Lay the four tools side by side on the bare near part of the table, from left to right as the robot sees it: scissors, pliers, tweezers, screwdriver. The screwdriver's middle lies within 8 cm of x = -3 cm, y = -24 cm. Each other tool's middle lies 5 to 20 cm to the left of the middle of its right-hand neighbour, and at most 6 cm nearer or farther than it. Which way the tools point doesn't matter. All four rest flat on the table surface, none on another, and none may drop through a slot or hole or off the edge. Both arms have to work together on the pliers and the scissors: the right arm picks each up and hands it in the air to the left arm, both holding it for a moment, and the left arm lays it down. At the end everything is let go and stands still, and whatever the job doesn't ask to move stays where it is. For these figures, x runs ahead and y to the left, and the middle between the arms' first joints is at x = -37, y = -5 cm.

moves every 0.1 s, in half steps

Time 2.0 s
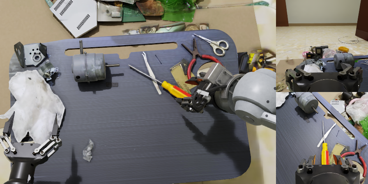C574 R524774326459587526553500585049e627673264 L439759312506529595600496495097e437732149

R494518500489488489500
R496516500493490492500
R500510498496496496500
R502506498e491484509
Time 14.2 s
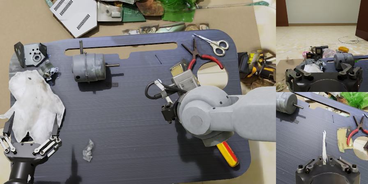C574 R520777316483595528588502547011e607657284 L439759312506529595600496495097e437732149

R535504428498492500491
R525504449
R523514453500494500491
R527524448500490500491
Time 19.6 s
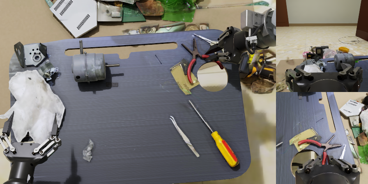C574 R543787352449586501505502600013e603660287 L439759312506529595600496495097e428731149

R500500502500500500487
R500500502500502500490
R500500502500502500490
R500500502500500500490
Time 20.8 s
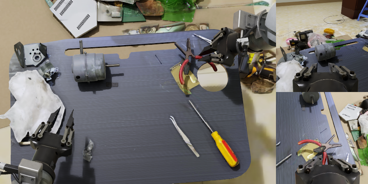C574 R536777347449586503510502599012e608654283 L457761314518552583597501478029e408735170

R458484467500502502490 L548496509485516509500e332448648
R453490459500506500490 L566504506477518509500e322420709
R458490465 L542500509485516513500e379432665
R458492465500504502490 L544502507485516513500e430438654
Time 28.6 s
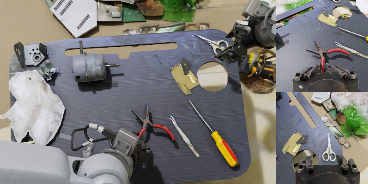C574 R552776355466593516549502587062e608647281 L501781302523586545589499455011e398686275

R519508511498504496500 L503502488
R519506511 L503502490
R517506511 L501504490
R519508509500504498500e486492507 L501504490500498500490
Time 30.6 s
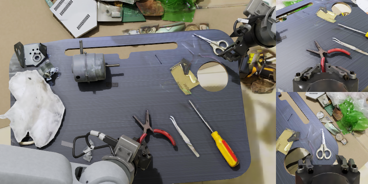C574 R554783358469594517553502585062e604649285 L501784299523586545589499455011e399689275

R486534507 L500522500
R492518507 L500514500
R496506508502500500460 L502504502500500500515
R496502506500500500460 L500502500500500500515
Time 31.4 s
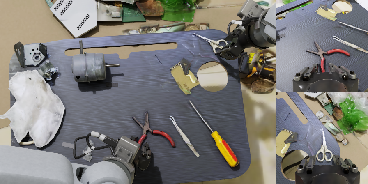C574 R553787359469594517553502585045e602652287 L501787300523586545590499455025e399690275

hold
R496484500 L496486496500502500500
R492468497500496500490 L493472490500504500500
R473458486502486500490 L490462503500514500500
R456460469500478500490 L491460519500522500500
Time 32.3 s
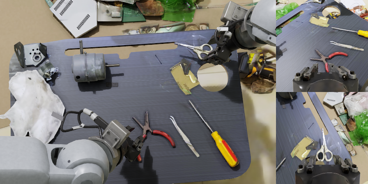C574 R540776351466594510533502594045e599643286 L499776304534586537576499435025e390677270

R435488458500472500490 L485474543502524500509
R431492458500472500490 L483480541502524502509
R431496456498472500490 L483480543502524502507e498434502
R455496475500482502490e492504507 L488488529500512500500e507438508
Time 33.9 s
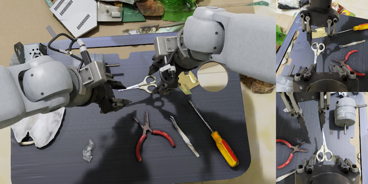C574 R507773329466594492483502599045e585641293 L493766324547586518536499407034e395648272

R485500489500492500490 L497498510500504500500
R485500491500494500490 L495498512500504500500e516482507
R483500491500494500490 L497496512502506500500e518478507
R483500489500492500490 L493496512
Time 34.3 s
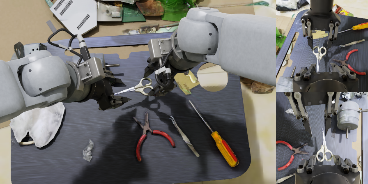C574 R504773328466594491480502598045e583641293 L493766325548586516533499405034e397645273

R489500491 L495498510500502502500
R494500494 L498498506
R496500496 L500498504
R498500496
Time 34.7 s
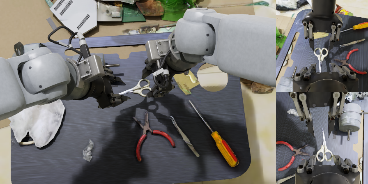C574 R503773327467594491478502598045e582641293 L493766326548586516532499405034e398645274

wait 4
L506510506
L511520509
L514526507
L514522507
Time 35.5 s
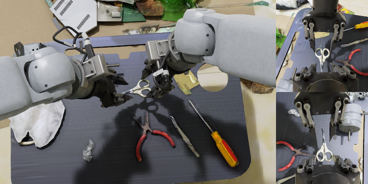C574 R503773327466594490478502597045e582641293 L494770327547587516532500405034e400647276

L512518505
L510514505
L510514503
L508510503
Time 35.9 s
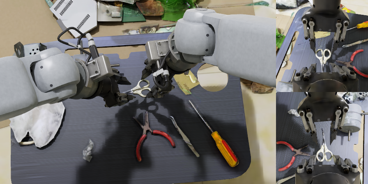C574 R503773327466594490478502597045e582641293 L496772328547587516532500405034e402649278

L508510501
L508510503
L508508501500498498466
L504504502500498498466
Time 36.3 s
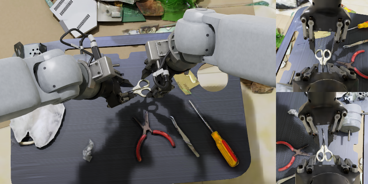C574 R503773327466594491478502597045e582641293 L497774328548586516532500405021e402650278

L502502500500500500478
L500500502500500500483
L500500504500500500483
L500500504500500500483
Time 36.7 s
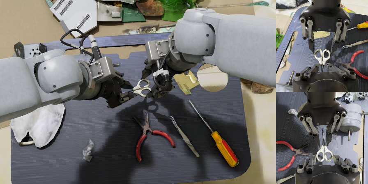C574 R503773327467594491478502597045e582641293 L497774328548586515532499405019e403650279

hold
hold
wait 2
R498500500500500502521
R498498500500500502521
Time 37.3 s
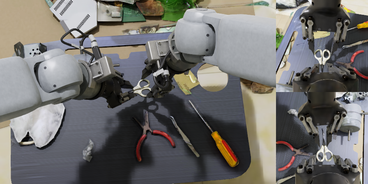C574 R503773327466594490477502597052e582641293 L497774328548587516532499405019e403651279

R500498500500500500518
R502500502500500500505 L502500494
R504500504 L503502492
R504500506 L502502494
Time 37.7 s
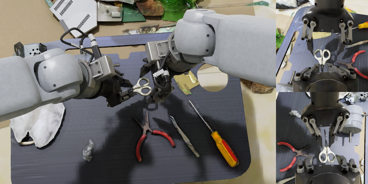C574 R503773326466593489477503597064e583641293 L497774329548586516532500405019e403651279

R509482509
R517464511
R531436514
R543420513
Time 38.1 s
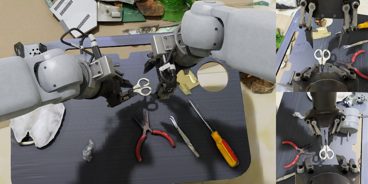C574 R506764326466593489477503597064e586636290 L497774328548586516532500405019e403651279

R545424515
R539440511e544478467
R526470506e531496482
R508488506
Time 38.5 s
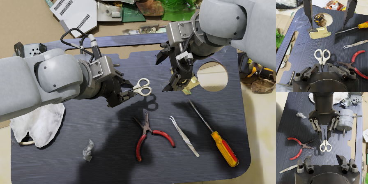C574 R512754328466593489477502597064e593631285 L497774328548586516532500405019e403651279

R504498504
R504500504
R504500506
R504500506
R504500506
R504500506
R504500506
R504500506
R504500504
R502500504
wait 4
L497500492500492500490
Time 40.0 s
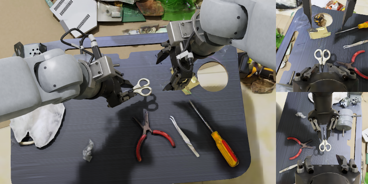C574 R512754328466593490477502597064e593631285 L497774328547586517533500406019e402651278

L491502485500484500490
L484506469500472500490
L481508459500464500490
L483508447498464498490
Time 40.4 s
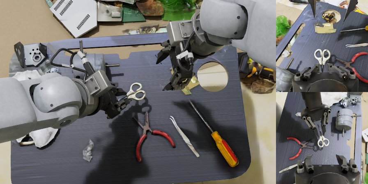C574 R512754328466593490477502597064e593631285 L493776324542586527553501415018e396654275

L485506449498466498490
L483506453498464498490
L485506453498464498490
L483508453498464500490
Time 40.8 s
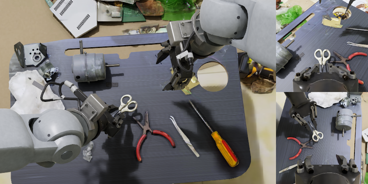C574 R512754328466593490477502597064e593631285 L488778315534586538574500433018e391659272

L483508453498464500490
L487510457500464498490
L486514463500464498490e496554498
L488518467498464500490e502558502
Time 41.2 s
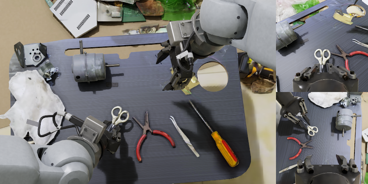C574 R512754328466593490477502597064e593631285 L484780308522586546590500456018e391667272

L490518471498464500490
L497522480500476498490
L499528486500486498490
L496522496500492500490
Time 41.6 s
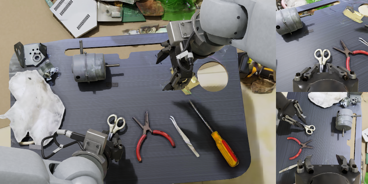C574 R512754328466593490477502597064e593631285 L483785304516586548596499471018e393675273

L498516500
L498508504500500502517
L498506502500500502517
L498504502500500500515
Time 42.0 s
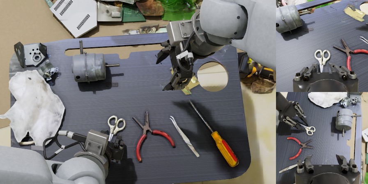C574 R512754328466593490477502597064e593631285 L483786304515586548596499471031e393676273

L498502502500500500505
L492482494
L487464483
L473434476e452472461
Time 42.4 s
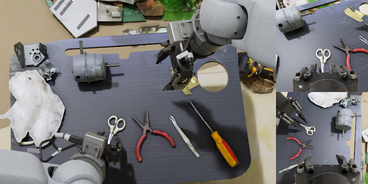C574 R512754328466593490477502597064e593631285 L481782301514587548596500471034e391674271

L460416473e434462440
L461418480
L469432482
L482462493
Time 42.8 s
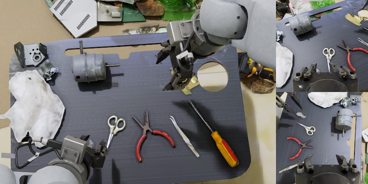C574 R512754328466593490477502597064e593631285 L473768297515587548596500471034e380667261

L496486500
hold
hold
hold
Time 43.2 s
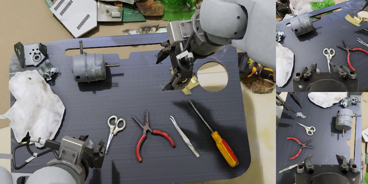C574 R512754328466593490477502597064e593631285 L473767297515586548596499471034e380666260

hold
hold
hold
hold
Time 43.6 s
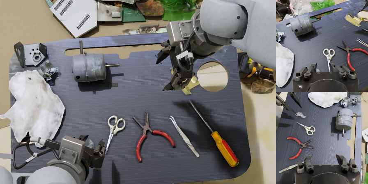C574 R512754328466593490477502597064e593631285 L473767297515586548596499471034e380666260

hold
hold
hold
hold
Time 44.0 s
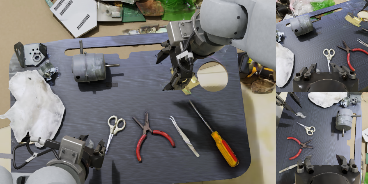C574 R512754328466593490477502597064e593631285 L473767297515586548596500471034e380666260

done
